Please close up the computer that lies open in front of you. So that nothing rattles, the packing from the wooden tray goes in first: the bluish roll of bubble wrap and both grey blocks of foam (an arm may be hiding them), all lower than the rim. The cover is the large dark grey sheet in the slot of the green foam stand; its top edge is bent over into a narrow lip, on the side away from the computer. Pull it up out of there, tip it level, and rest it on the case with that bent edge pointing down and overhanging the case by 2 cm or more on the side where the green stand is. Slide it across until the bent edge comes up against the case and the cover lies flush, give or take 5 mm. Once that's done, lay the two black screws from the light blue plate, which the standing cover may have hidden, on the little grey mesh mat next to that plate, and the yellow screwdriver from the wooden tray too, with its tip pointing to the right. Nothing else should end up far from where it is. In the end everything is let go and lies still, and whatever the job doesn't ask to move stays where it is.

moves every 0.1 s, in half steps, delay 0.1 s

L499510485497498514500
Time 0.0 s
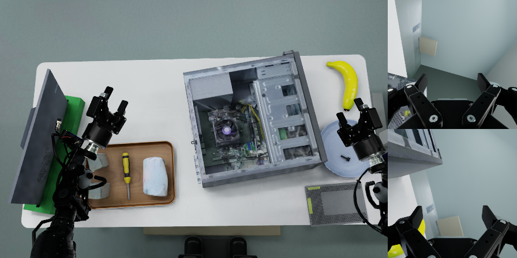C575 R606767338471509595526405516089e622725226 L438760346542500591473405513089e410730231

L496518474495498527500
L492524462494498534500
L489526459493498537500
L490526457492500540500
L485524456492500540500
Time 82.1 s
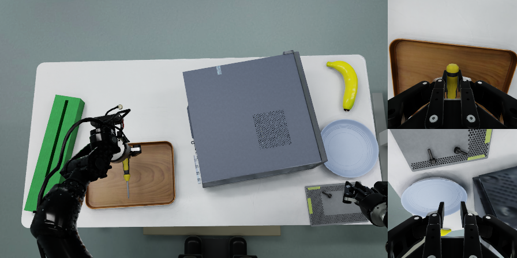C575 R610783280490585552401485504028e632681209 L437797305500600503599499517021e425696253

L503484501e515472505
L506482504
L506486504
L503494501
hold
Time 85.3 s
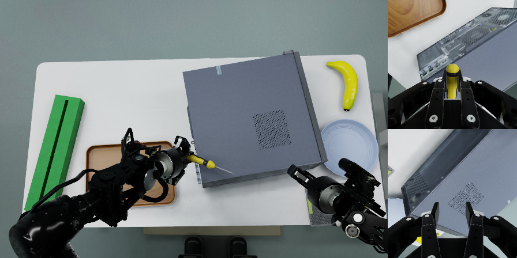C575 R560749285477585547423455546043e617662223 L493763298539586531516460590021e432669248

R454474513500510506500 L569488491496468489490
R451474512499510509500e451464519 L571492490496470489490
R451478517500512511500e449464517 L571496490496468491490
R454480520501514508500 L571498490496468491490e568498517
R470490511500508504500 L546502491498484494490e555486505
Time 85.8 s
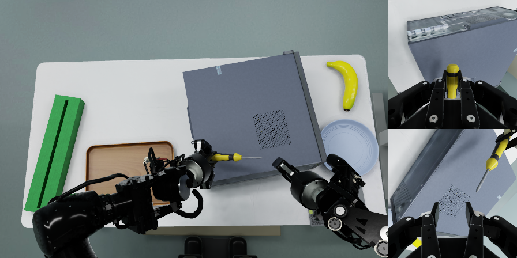C575 R549744288476584549434449555043e609656228 L510760296537584540482464592021e441670252

R475498512500508506505 L540498498501488497490
R475502514500514511505 L543498501500480496490
R473502513500512511500e476494516 L548500497500482494490
R484502508498506507500e479490508 L528502496499490496490e542490497
R493502509500504504500 L523502498499492498490e540486493
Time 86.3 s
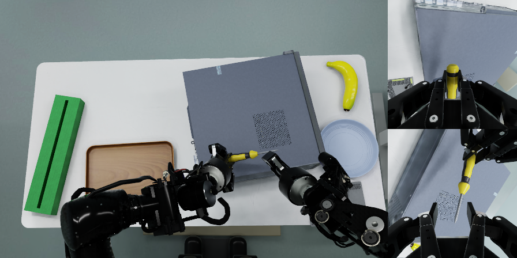C575 R544744290474583550442446561048e604655232 L519761295534583543469467589021e452670253

R493504509501506504500 L524498502502490499490
R492506507500508504500 L526500501501492497490
R491504505500506504500 L523500500501494497490
R492504507500504504500 L519500499501492497490
R491504505500504504500 L518500497499492498490
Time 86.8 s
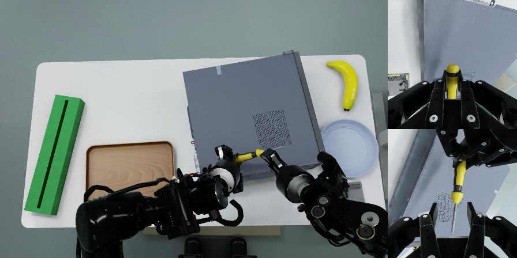C575 R543746292474582551448444564048e603655233 L523761295531583547461466586021e459669253

R491504505501504504500 L519500499499494496490
R493502505501504504500 L517500500501494497490
R494502502 L511500500e516496496
R496500501 L506500500e511494496
R496498501
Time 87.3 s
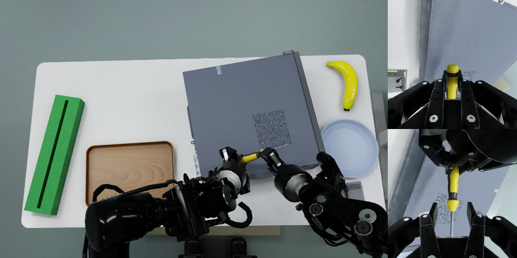C575 R542747292474582552451443566048e602656235 L526761294530583548457467584021e462669253

R496498501
R496498501
hold
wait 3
R490514508
R483526513
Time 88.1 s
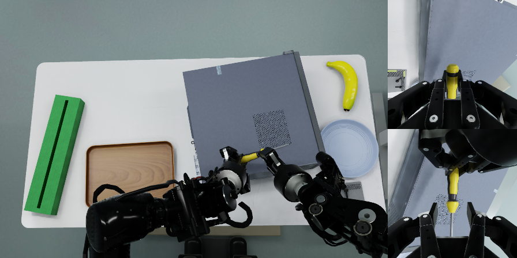C575 R541747293473581552451442565048e602657236 L526761295531582548457467584021e462669252

R484532508
R491520504
R493516505
R492516507
R491516505e476498511
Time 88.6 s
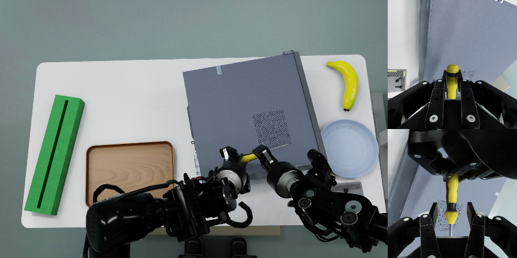C575 R538752295473581552451442565048e598659241 L526761295531582548457467584021e462669252

R493514503e476494509
R495512504
R493512505
R495514504
R497510503
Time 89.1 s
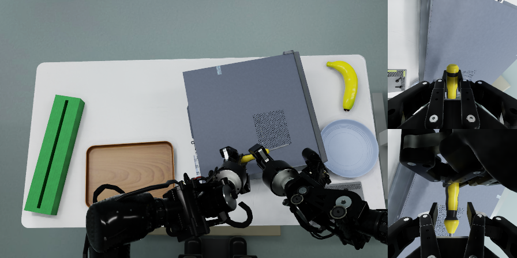C575 R536755296473581552451442565048e594659243 L526761295531582548457467584021e462669252

R498504501500500500460
R500500500500500500460
R500500500500500500472
R500500500500500500483
R500500500500500500483
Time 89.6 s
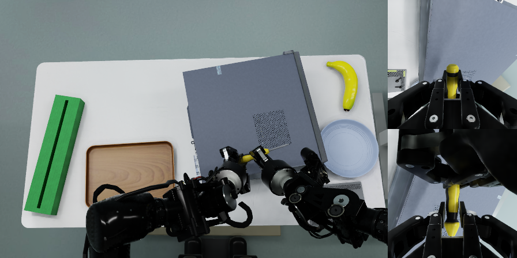C575 R536756297474581552451442565025e594660244 L526761295531582548457467584021e462669252

R500500500500500500483
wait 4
L500500500500500500526
L500500500500500500526
R500500500500500500486 L500500500500500500520
R500500500500500500486 L500500500500500500505
R500500500500500500486
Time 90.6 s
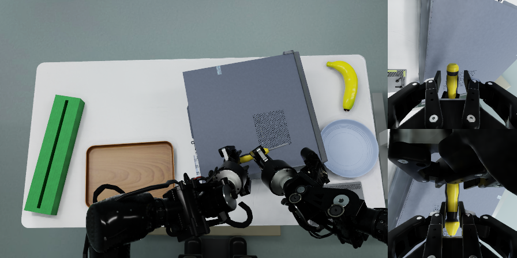C575 R536756297473581552451442565022e595660243 L526761295531582548457467584045e461668252

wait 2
R527498498495502504490 L482490487
R554498496490504508490 L464480477498502501500
R572502492485512512490 L450474481499504503500
R566508483482516515490 L446474488500506504500
R561516475479516519490 L441480497497508508500
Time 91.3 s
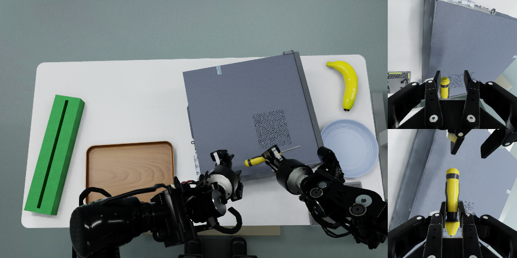C575 R547757294470584545459446573022e604661238 L518757290531583546460467586046e455664250

R559522469478516521490 L439482504495510510500e463470476
R539516483487512511490 L460488509498506505500e487472477
R533514485489510511490 L467488508500506504500
R531516480486508514490 L465490505498508507500
R539518479485512512490 L462492506498506507500
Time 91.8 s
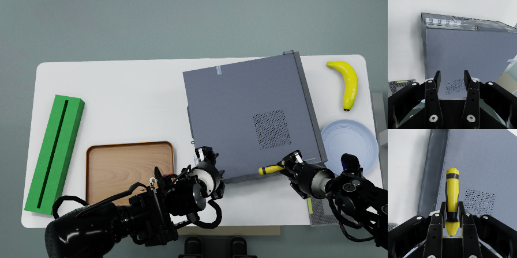C575 R556761288462585535473453584022e614665232 L507754291529587541470468590046e449658245

R522510490492508507490 L478494504e502480484
R516508492493506505490 L479496502497502503500e510478481
R517510489493504505490 L481494501498504505500
R519510488493504505490 L482492505500504504500
R515508490493504505490 L484494504
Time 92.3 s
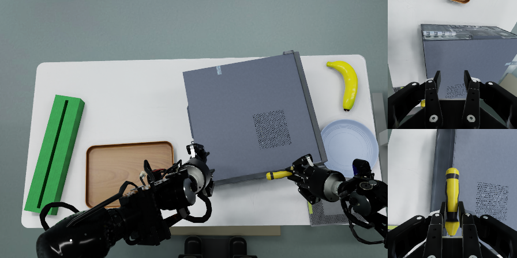C575 R561764285459586531479458588022e618667229 L502753292527588538474468591046e448655242

R514508492495504504490 L484496504501502502500e508486486
R514508492495504504490 L484498502e513484484
R514508491495504504490 L487496501500504504500
R512506493497504503490 L489498500
R509504495 L493498503
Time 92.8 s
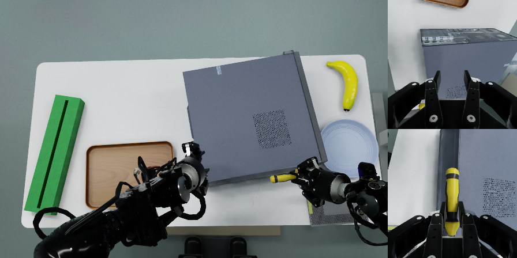C575 R563765283457585529483460590022e620669227 L499752292526589538477468592046e449653240

R506502498 L494500500
hold
hold
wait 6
R518516487
R538532475498500501490
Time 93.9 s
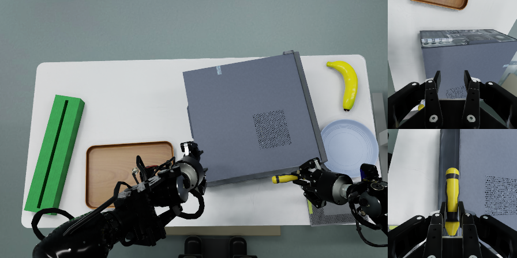C575 R565767282457585530483460590022e622670226 L499752293526589538476468592046e448653240

R546542470
R546542474
R546544474
R546544476
R547546478
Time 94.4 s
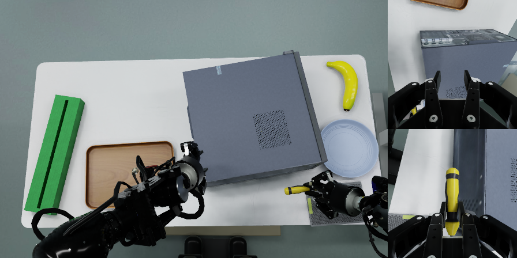C575 R577777274456585529483461590022e626674222 L498752293526589538476468592046e448653240

R547546478
R545548478496504501490
R546550480494504502490
R546552480494504502490
R545552478492504501490
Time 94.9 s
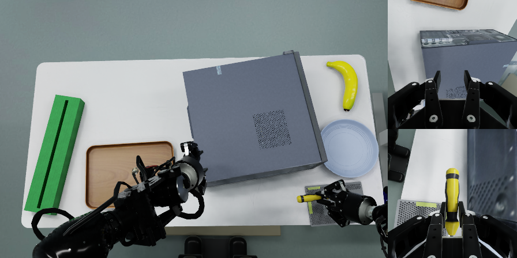C575 R588789269455585528486463592022e627680223 L498752293526589538476468592046e448653240

R547552478486506503490
R546552480485508506490
R544552481483508506490
R538550481483508506490
R525534488488504502490
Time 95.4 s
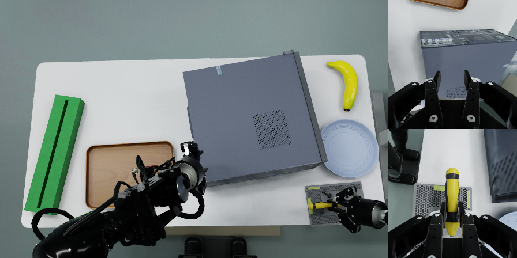C575 R599801264452586520494474596022e626687229 L498752293526589538476468592046e448653240

R518530491490502502490
R511528496493504503490
R512530493493504503490
R509524495493502505490
R507518497494502502490
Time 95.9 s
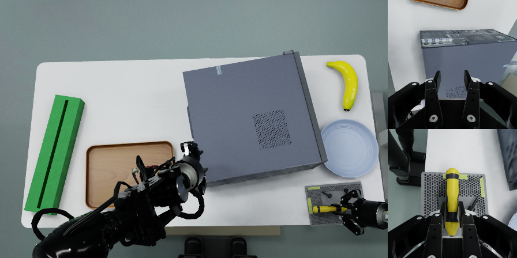C575 R603808262450585515498482598022e625694233 L498752293526589538476468592046e448653240

R504512499e504514494
R499510503e506514493
R503512503
R504514500498500501490
R499514503
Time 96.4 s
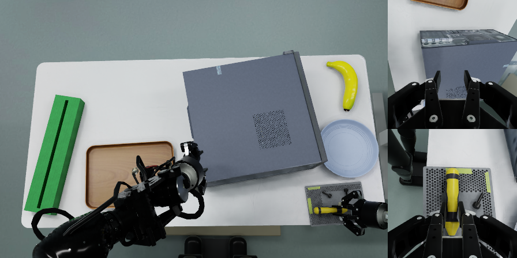C575 R604811261450586513498484599022e625698233 L498752293526589538476468592046e448653240

R499512503
R497506503501502502514
R496502506501502502513
R496500506500500500510
R495500504
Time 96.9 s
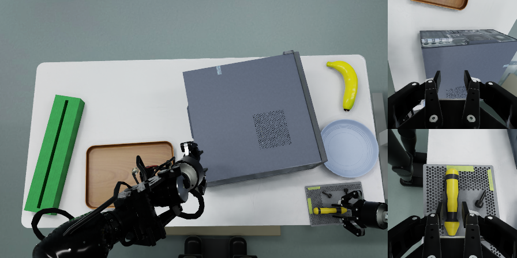C575 R605813261450586513499485599033e624700234 L498752293526589538476468592046e448653240

R496498506
R495498504
R497500503
hold
hold
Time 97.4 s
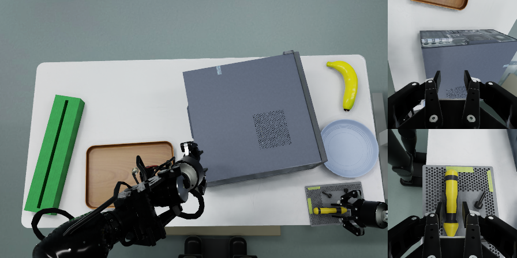C575 R604812262450586513499484599033e625698233 L498752293526589538476468592046e448653240

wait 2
R507470495
R512440491
R536424495503502492507
R556424500507502485507
R565442507509504479513
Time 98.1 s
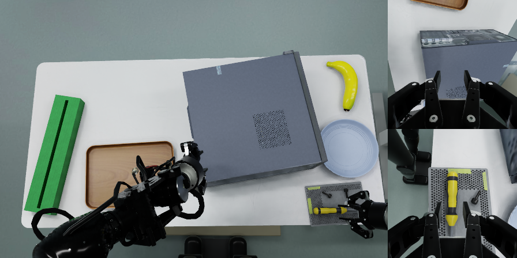C575 R610800260455588513497484599039e628689227 L498752293526589538476468592046e448653240

R564458512510504477509
R563468508510502477513
R563468508510502477509
R559470508507504480514
R548474507507504485509
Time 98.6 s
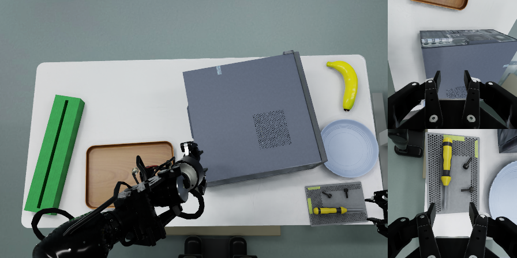C575 R626792262474594521495477597057e631681214 L498752293526589538476468592046e448653240

R538480505506502487506
R520490501503500492500
R517492500502500493509
R519492499502500493508
R520490501502502493505
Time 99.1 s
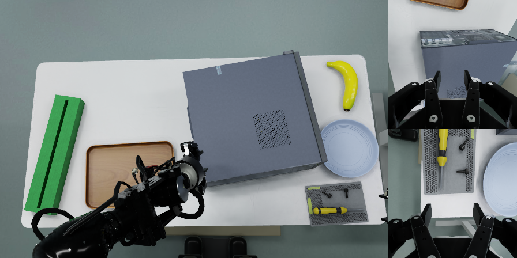C575 R633788263483595524493474596070e632681208 L498752293526589538476468592046e448653240

R516492498502502495500
R513494499502500495500
R513494499
R513494501502500495500
R515494501502500495500
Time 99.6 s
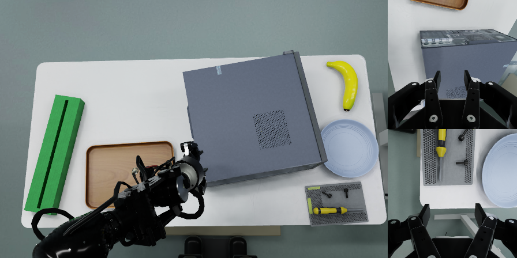C575 R637787263488596526492473596070e633681205 L498752293526589538476468592046e448653240

R506496500
hold
hold
hold
hold
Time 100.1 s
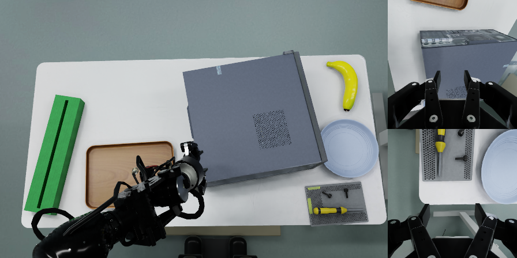C575 R638786263489596526492473596070e633681204 L498752293526589538476468592046e448653240

hold
hold
hold
hold
hold
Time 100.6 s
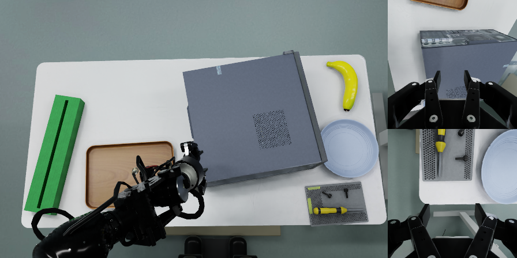C575 R638786263489596526492473596070e633681204 L498752293526589538476468592046e448653240

hold
hold
hold
hold
hold
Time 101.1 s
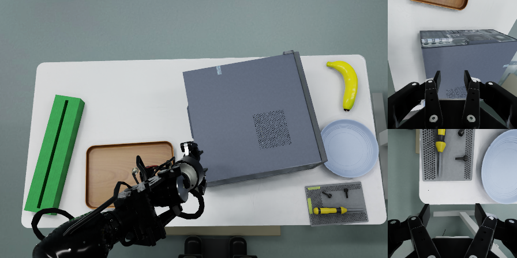C575 R638786263489596526492473596070e633681204 L498752293526589538476468592046e448653240

done
